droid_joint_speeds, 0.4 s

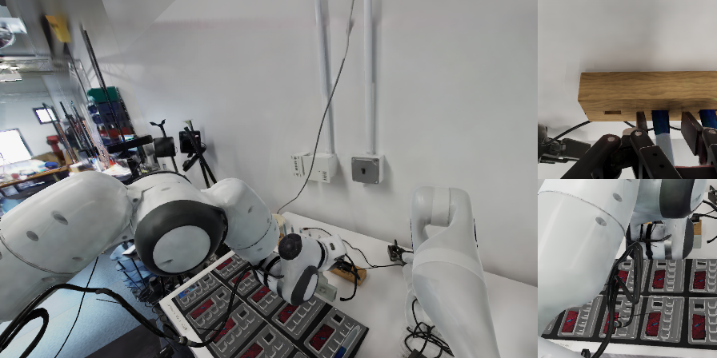R joints -9 65 8 -93 -16 203 -1, 796 21 49, 71 12 -69, -17 99 0, 37. Camera 290 -402 644, 50 80 -34, 81 -57 -16

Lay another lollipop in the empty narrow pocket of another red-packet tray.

[0.00, 0.00, 0.00, 0.00, 0.00, 0.00, 0.00, 0.58]
